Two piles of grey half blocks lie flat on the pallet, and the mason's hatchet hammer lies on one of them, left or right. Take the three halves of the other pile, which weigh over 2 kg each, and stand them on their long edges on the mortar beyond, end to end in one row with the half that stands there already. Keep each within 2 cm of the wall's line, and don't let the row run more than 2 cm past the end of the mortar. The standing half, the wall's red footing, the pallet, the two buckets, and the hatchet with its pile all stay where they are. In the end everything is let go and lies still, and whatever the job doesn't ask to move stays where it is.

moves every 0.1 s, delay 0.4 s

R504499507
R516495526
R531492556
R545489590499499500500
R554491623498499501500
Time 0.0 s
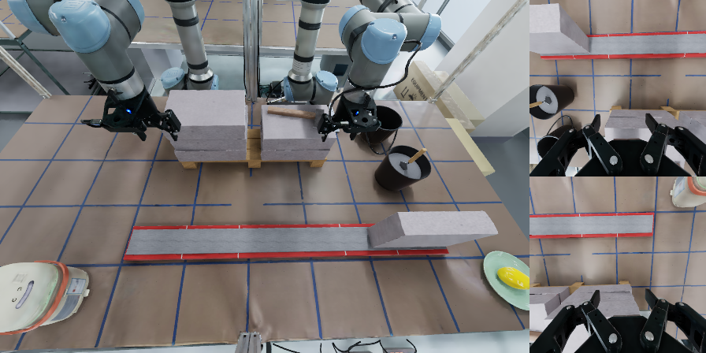C559 R424618345500600504400500499089 L563623353506600501400506497088

R544494604
R541501622498499500500
R535509635498498500500
R525510610
R520518621
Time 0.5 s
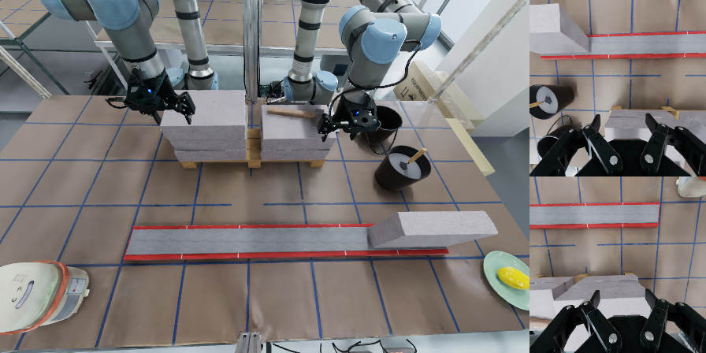C559 R435616364500600504400500498089 L563623353506600501400506497088

R512525622498499500500
R506532622
R501534611
R497530586
R497521557
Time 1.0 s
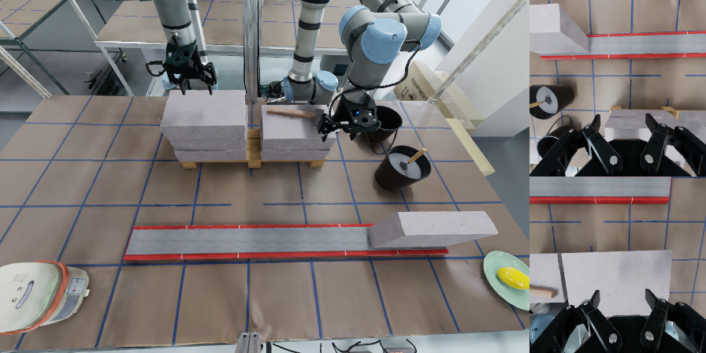C559 R445617400500600502400500497089 L563623353506600501400506497088

R497513533
R498507517
R499504508
R499502504
R499501502
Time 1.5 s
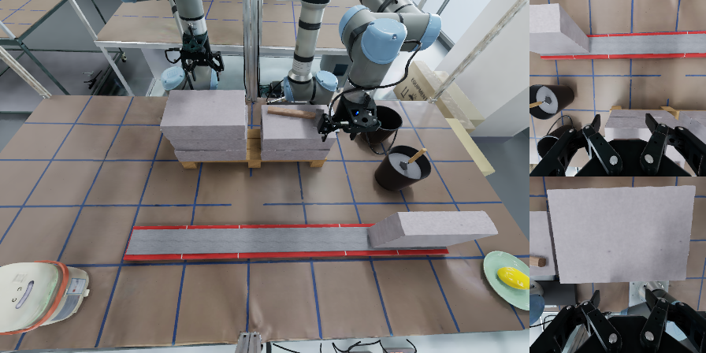C559 R446626430500600500400500496089 L563623353506600501400506497088

hold
hold
hold
hold
hold
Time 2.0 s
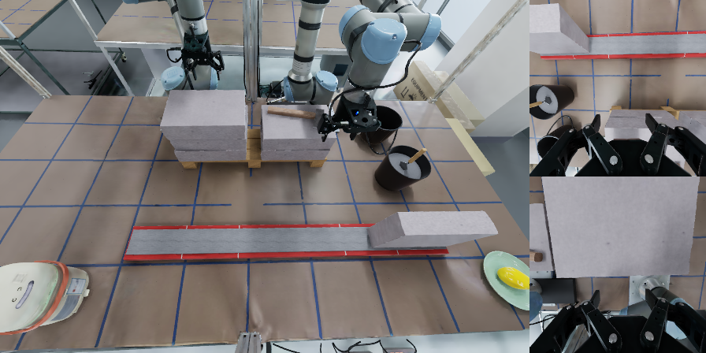C559 R446627433500600500400500496089 L563623353506600501400506497088

L498501500501501501500
L491504500504504502500
L479508500508510506500
L465512501512516509500
L450517503517522514500
L436520506522528518500
L424522509526533523500
L412521513529536528500
L403520517531537532500
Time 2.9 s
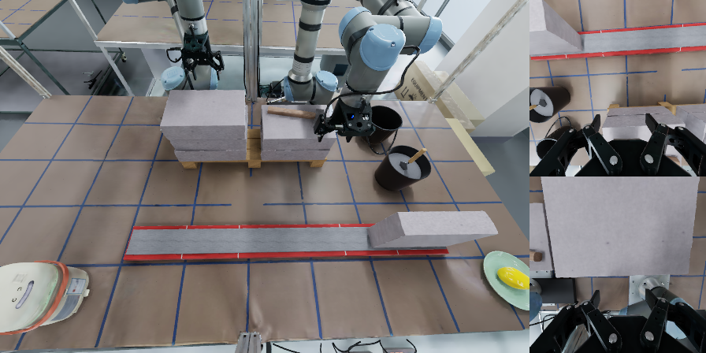C559 R446627433500600500400500496089 L558625353503600507400502504088

L396517522533537536500
L390513525534535539500
L387510527535533542500
L385506527535529543500
L384504527534524544500
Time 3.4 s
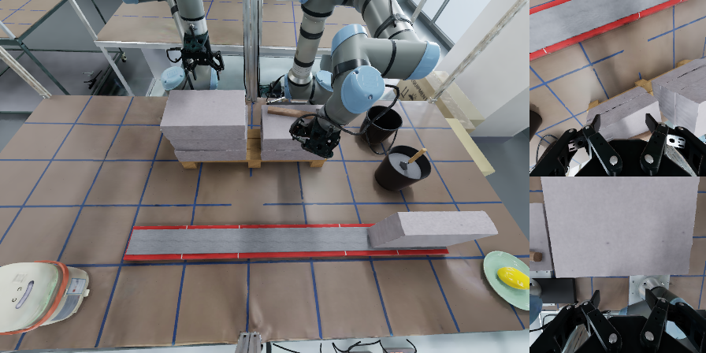C559 R446627433500600500400500496089 L535631356486592536410473534088

L385503525533518543500
L387503523532513541500
L391505520530508538500
L397507517527504534500
L403510515524500530500
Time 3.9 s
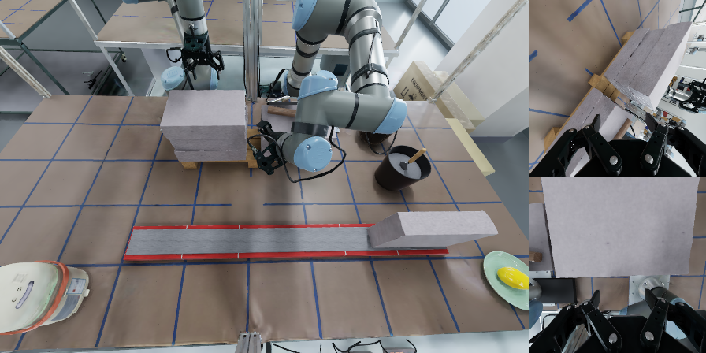C559 R446627433500600500400500496089 L501634365471562573446427541088

L412512512521497525500
L421514511518496520500
L433515509515495516500
L446514507511495512500
L461511505508496508500
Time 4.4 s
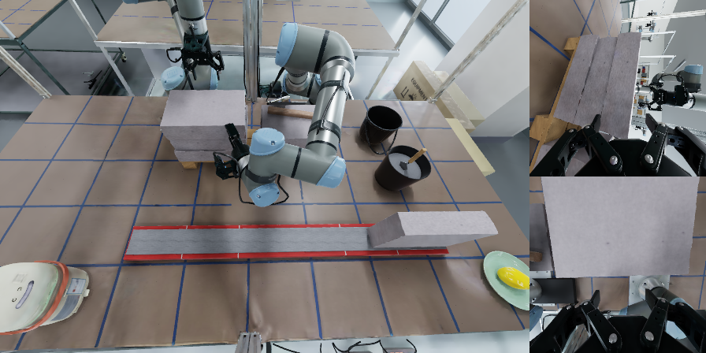C559 R446627433500600500400500496089 L469636371461523589482403517088

L475508503505497505500
L486505502503499503500
L493502501
L496501500
L498501500
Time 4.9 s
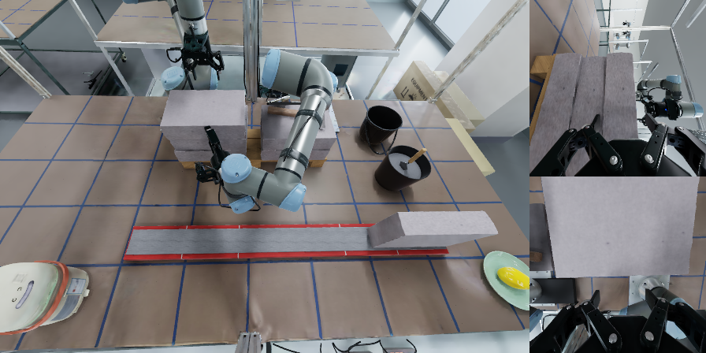C559 R446627433500600500400500496089 L450640374455502589498400502088

hold
hold
hold
hold
hold
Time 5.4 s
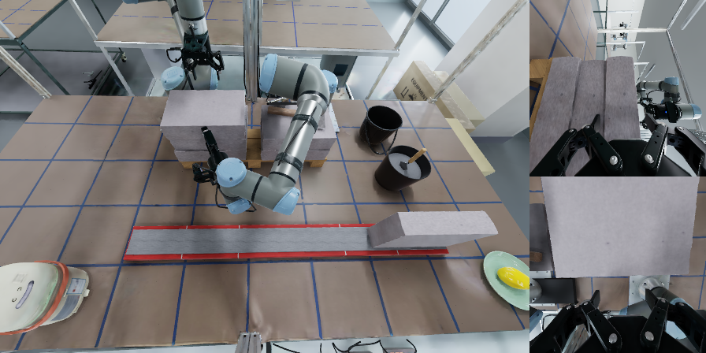C559 R446627433500600500400500496089 L448641374454500589500400500088

R500506500
R500512500
R500518500
R500522500
R500524500
R500525500
R500525501
R499525501
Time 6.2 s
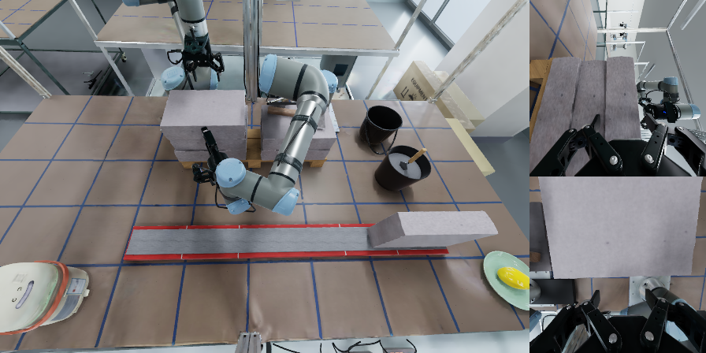C559 R446629433500600500400500496089 L448641374455500589500400500088

R499519501
R500513496
R500508490
R500504486
R501503483
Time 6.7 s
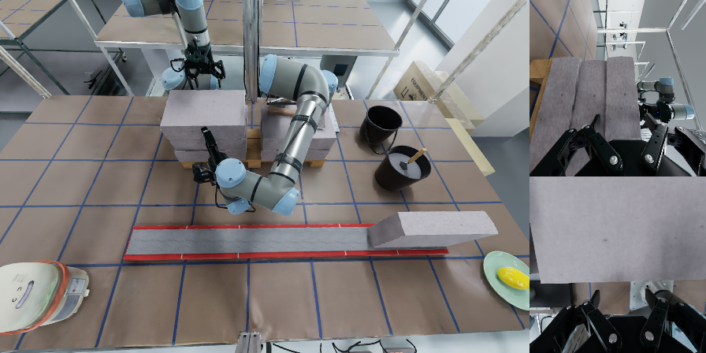C559 R446636433500600500400500496089 L448641374455500589500400499088

R501502481
R501501480
R501500480
R501500479
R501499479
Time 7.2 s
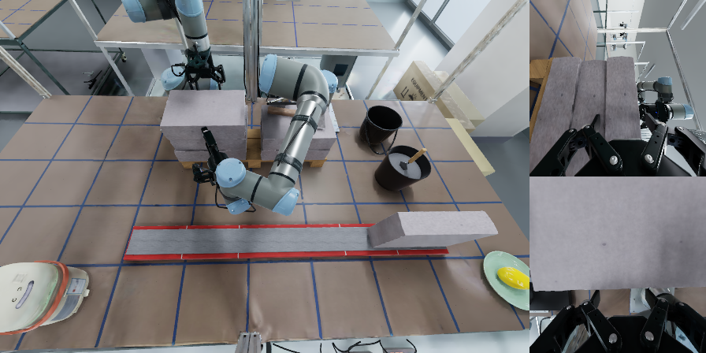C559 R446639430500600500400500496089 L448641374455500589500400499088

R501499479
R501499479
R501499479
R500500478
R500500478
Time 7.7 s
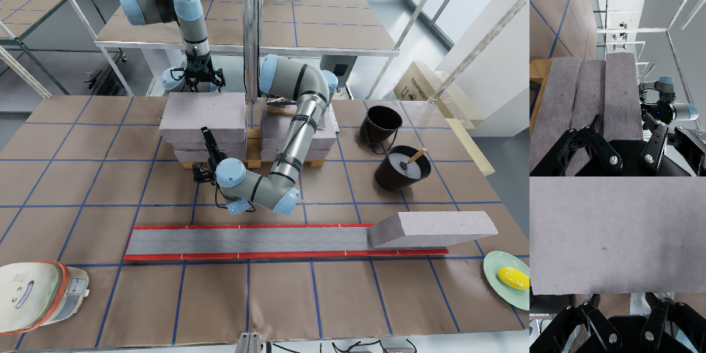C559 R446639425500600500400500496089 L448641374455500589500400499088

R500500482
R500499485
R500498492
R500497498
R500480502
